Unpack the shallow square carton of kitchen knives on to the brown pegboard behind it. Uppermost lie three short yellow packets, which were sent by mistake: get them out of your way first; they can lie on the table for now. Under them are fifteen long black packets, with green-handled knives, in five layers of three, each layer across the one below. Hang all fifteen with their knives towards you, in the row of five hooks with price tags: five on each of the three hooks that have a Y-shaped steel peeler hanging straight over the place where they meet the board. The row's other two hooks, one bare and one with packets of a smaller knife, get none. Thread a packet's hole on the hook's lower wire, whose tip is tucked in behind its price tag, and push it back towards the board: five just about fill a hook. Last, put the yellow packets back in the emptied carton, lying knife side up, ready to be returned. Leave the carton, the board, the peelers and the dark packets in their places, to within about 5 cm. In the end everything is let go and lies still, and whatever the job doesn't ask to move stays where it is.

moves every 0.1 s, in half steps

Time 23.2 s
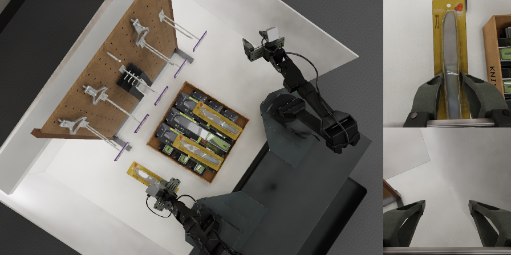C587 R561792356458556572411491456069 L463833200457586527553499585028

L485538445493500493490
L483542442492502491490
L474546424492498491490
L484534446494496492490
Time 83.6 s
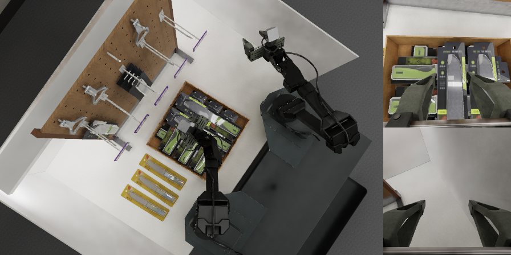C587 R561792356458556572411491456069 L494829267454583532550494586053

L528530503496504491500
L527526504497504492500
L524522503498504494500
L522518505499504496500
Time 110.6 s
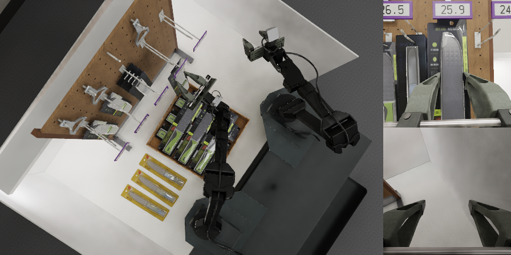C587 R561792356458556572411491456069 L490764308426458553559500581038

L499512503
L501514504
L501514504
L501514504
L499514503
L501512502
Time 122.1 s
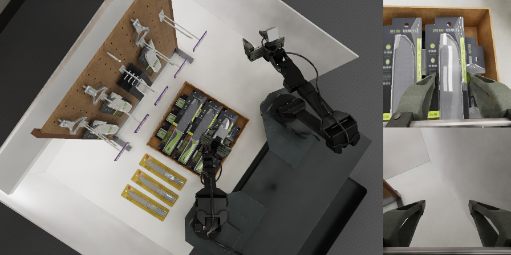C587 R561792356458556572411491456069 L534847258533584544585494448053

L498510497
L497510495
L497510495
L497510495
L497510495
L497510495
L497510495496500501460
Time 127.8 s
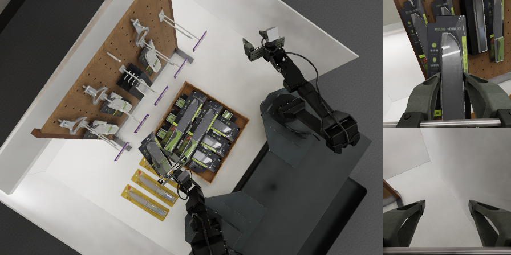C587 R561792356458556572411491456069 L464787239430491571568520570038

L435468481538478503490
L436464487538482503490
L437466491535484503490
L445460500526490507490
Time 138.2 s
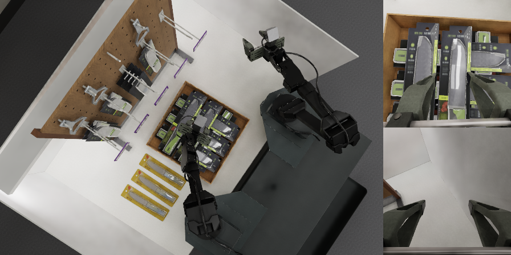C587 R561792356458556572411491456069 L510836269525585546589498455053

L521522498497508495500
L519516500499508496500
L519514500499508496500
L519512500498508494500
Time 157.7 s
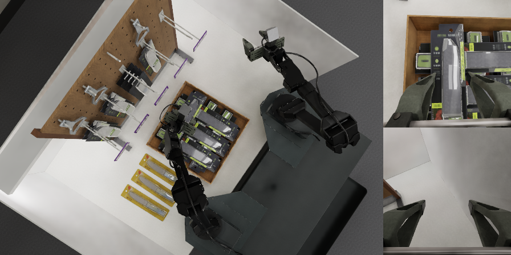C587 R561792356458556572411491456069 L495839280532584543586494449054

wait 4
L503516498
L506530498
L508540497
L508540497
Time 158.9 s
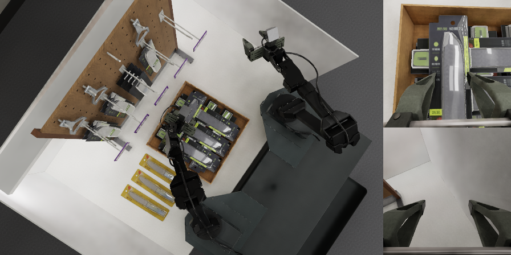C587 R561792356458556572411491456069 L496847281532584545586495449054

L509510496
L509510496
L508510494
L509510496
L509510496
L508510494
L507508496497502499460
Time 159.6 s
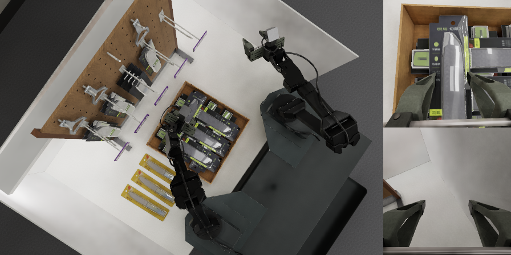C587 R561792356458556572411491456069 L496847281531584545586495450047

L507508496497502499460
L507508496497502499460
L506510494497502499462
L506508494497502499462
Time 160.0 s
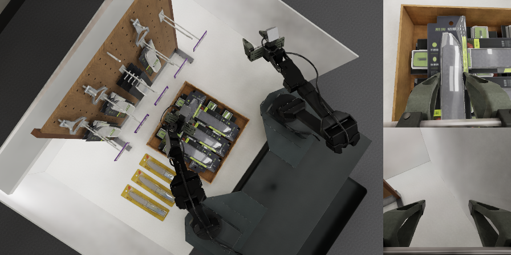C587 R561792356458556572411491456069 L496847281532584545586495449038

L506508494497502499462
L508490494
L508472494
L508444497
L506418501
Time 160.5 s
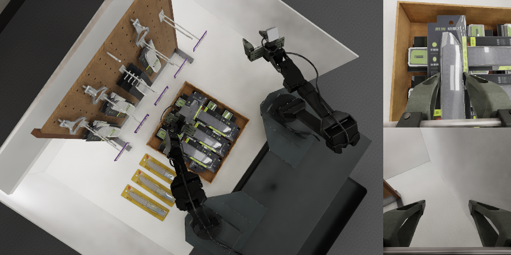C587 R561792356458556572411491456069 L496845279533585541586491449038

L502426506
L501448509507502503490
L499468510507500503490
L501470512507500503490
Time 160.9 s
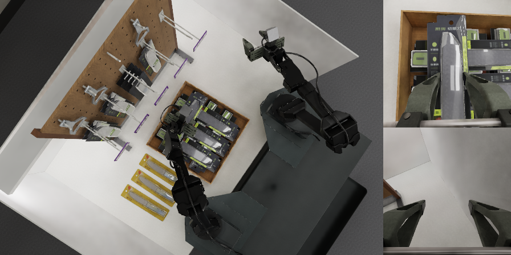C587 R561792356458556572411491456069 L497840278533585541585492449038

L501472512507500503490
L502472511
L498480508
L499488506
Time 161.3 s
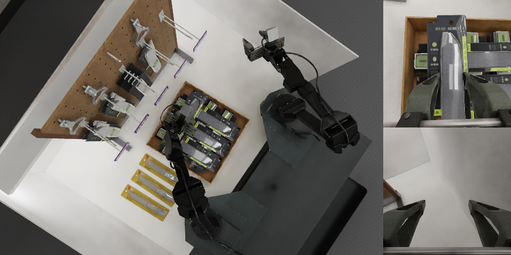C587 R561792356458556572411491456069 L497837280532584543585494448038

L499494503
L501496502
hold
hold
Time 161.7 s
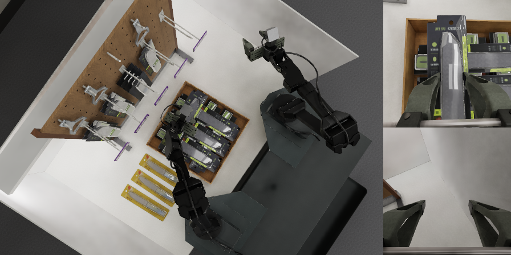C587 R561792356458556572411491456069 L497837280532584543585494448038

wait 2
L499482513504492502490
L499462524509486506490
L499448539518478512490
L504444545522472515490
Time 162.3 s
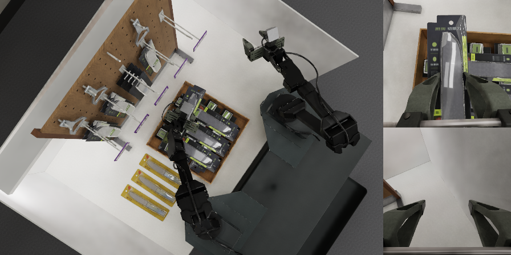C587 R561792356458556572411491456069 L496830285523582552591501458038

L505446547526468514490
L505446547526468514490
L503448541528466513490
L504448538528466513490
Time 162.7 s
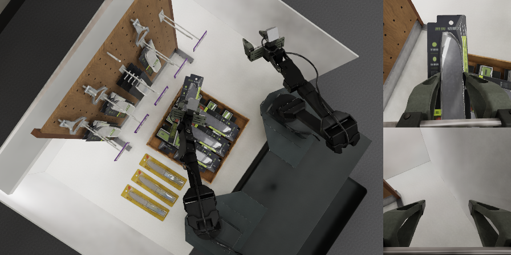C587 R561792356458556572411491456069 L498820293505573568597514478038

L502450532528466513490
L504450528529466512490
L505450526530466513490
L504452524530468513490
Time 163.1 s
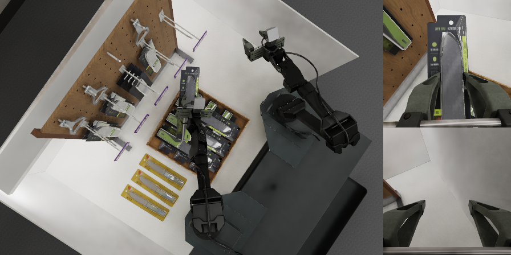C587 R561792356458556572411491456069 L499811299484559579597523502038

L503454522530468513490
L502456521532468512490
L500460519533470514490
L500466519532470515490
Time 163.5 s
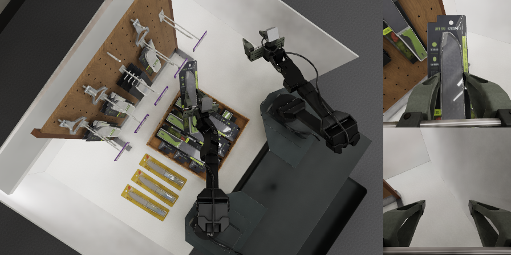C587 R561792356458556572411491456069 L500801302465540585593526526038

L499474520530472516490
L500474522532472515490
L497474521533472514490
L498474518535472513490
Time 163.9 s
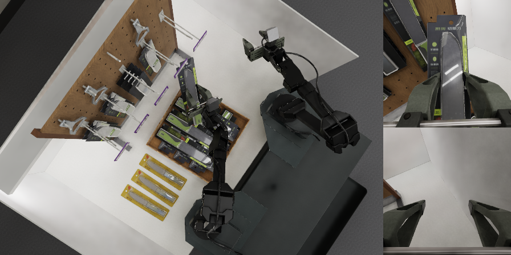C587 R561792356458556572411491456069 L500795305448520583584525548038

L496474512536474515490
L497474509534474516490
L496474505534474516490
L498472504536476515490
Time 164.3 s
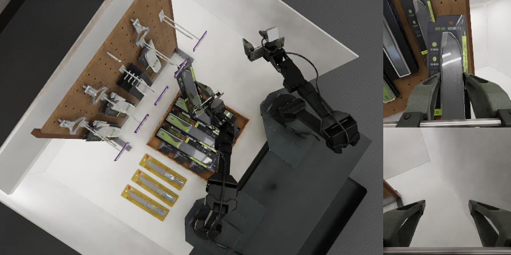C587 R561792356458556572411491456069 L499789306434498575574517565038

L496474498536476515490
L496472493536474515490
L494470492534476511490
L492468491531478511490
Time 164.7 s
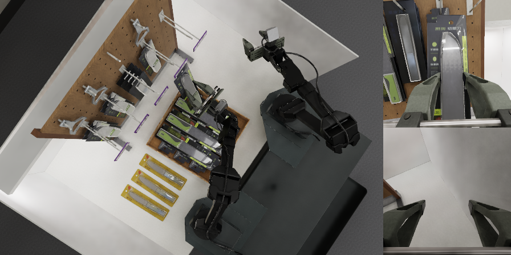C587 R561792356458556572411491456069 L498782304424478561562505578038

L485460503523486513490
L479456512517492515490
L472452519515496519490
L462450523514496522490
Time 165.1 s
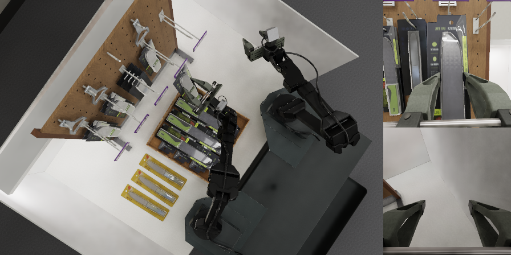C587 R561792356458556572411491456069 L495773305424466554558499581038

L468456521508498519490
L478460517504498514490
L487476513501500509490
L489482512500500507490
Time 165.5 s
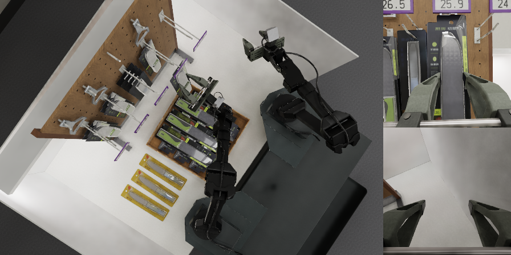C587 R561792356458556572411491456069 L492768307425460553558500581038

L486488512
L482492509
L484494508
L487496506
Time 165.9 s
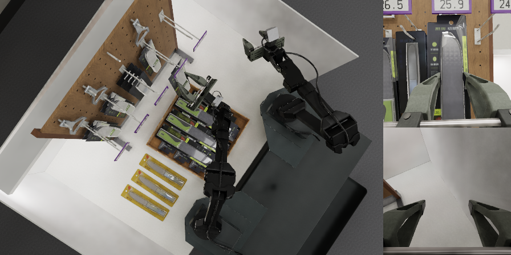C587 R561792356458556572411491456069 L491766308426459553558500581038

L492498506
L494500506
L494498506
L493500504
L495502503
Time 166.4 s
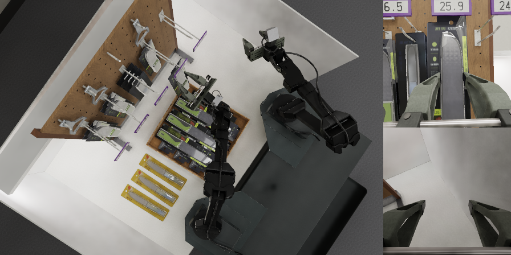C587 R561792356458556572411491456069 L490766309426458553558501582038

L497504502
L498504501
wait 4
L497500502
L495500503
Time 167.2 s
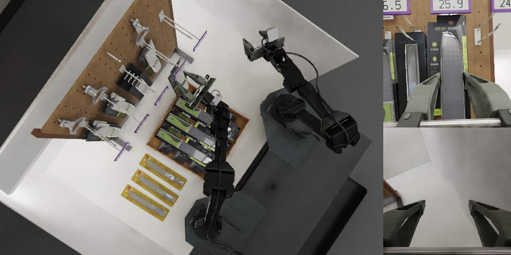C587 R561792356458556572411491456069 L489766309426458553558501582038

L490500507
L488500508
L488502510
L488504510
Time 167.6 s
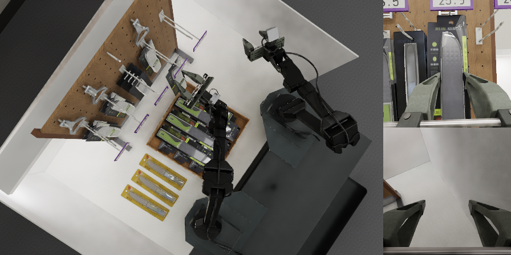C587 R561792356458556572411491456069 L487766310426458553557501582038

L486508512
L483510514
L477510515
L473510518502502499490
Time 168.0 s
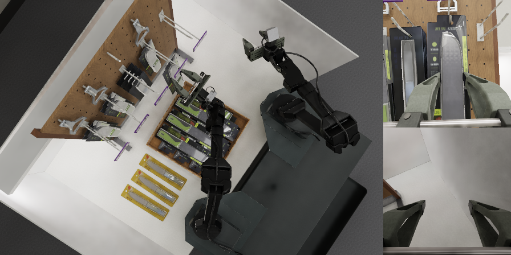C587 R561792356458556572411491456069 L484768313426458553557502582038

L458504530506502501490
L446502538505502504490
L453500531
L457500526504500502490
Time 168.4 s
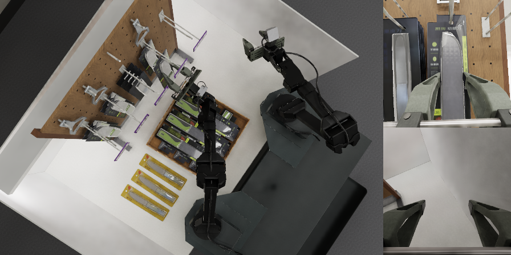C587 R561792356458556572411491456069 L476769318427455552557502582038

L467500527
L473500525503502501490
L474500519
L477500515503502501490
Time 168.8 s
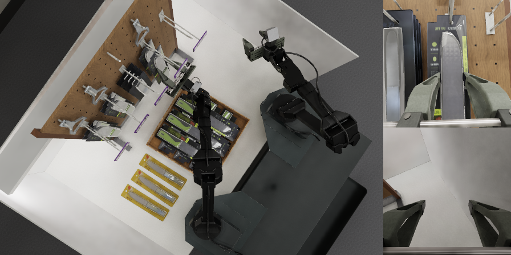C587 R561792356458556572411491456069 L471769322428454551557501582038

L482500512
L486500512
L488500510
L485498510503502501490
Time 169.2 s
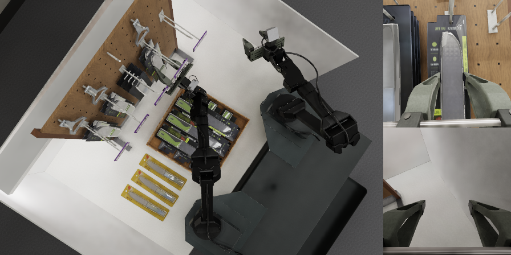C587 R561792356458556572411491456069 L468769324428453551558501582038

L487498509
L487500506
L492500506
L495500503
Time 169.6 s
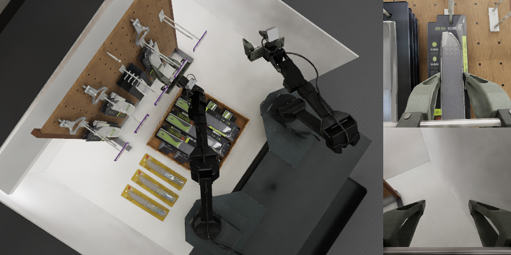C587 R561792356458556572411491456069 L467769325429452551558501582038

L497500502
hold
hold
L497500499501500497517
L497500499501500497517
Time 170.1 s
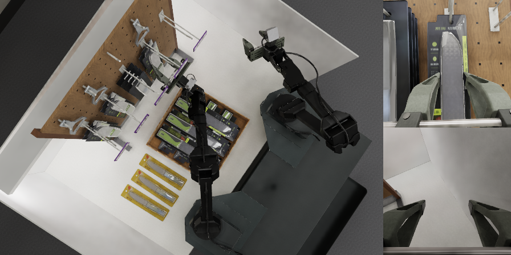C587 R561792356458556572411491456069 L467769325429452551558501582045

L498500501500500500514
L499498498
hold
hold
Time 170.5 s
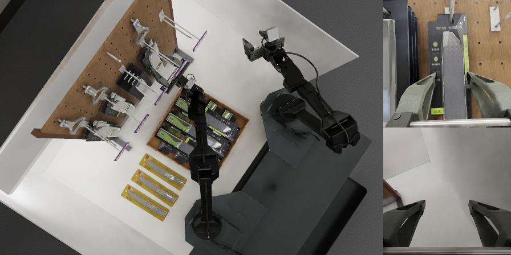C587 R561792356458556572411491456069 L466769325429452551558501582053

hold
L518502488
L537506476
L556508480488506501500
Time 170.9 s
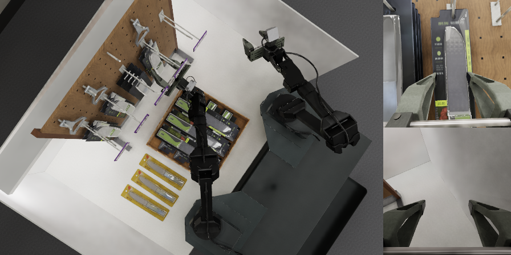C587 R561792356458556572411491456069 L467772323428453552557503582053

L570498490481510503500
L569498500470516505500
L561502505462518508500
L550504507458518509500
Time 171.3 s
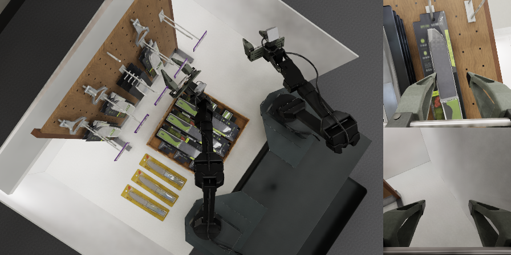C587 R561792356458556572411491456069 L477775323434463566563520575053

L545506506458518509500
L545508503458520509500
L546510501458520509500
L544512495458520509500
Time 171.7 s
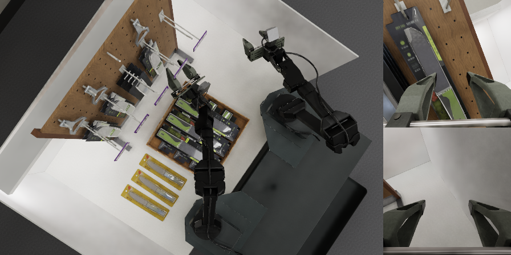C587 R561792356458556572411491456069 L483779323443480580568542559053

L545516492459520508500
L542518487459520508500
L539520484459522510500
L536518478461522509500
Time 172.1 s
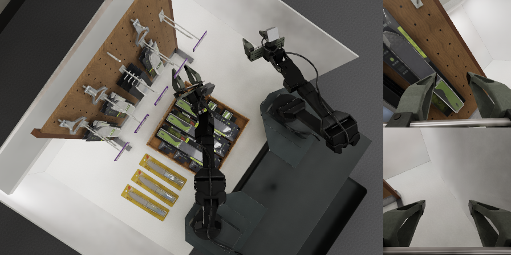C587 R561792356458556572411491456069 L489784322454499589572559538053

L531522475459522508500
L522522468459520508500
L519524463459522508500
L518526459461522507500
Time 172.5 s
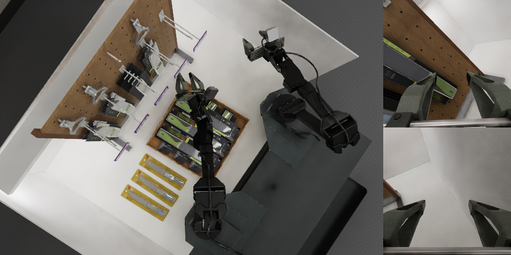C587 R561792356458556572411491456069 L493789317466520592571569511053

L519526456461524507500
L520528453461526507500
L517526450461526507500
L516528448463526505500
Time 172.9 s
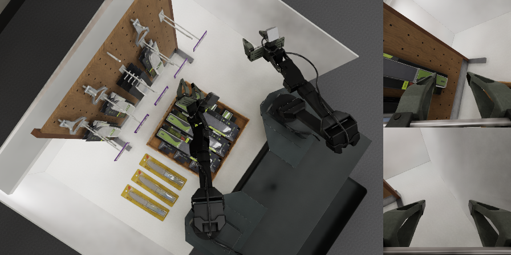C587 R561792356458556572411491456069 L496794309479541589567572483053

L518528447464528504500
L519530445466530503500
L519530445467532505500
L517532443467532505500
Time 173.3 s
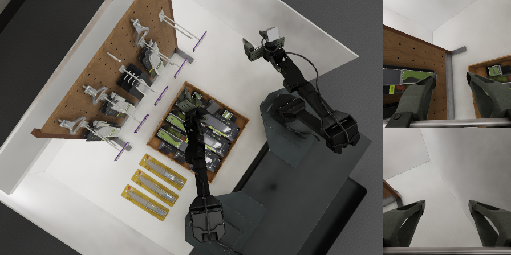C587 R561792356458556572411491456069 L499799300493558581558569456053

L517532443469532501500
L518536440469534501500
L516536441469534501500
L515538440469536501500
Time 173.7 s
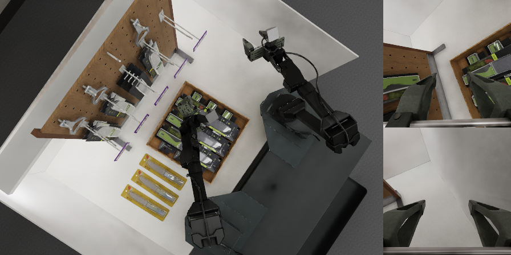C587 R561792356458556572411491456069 L501805290508572569544559433053

L517540438471538503500
L514542438472538502500
L514542438472538502500
L513544436472538502500
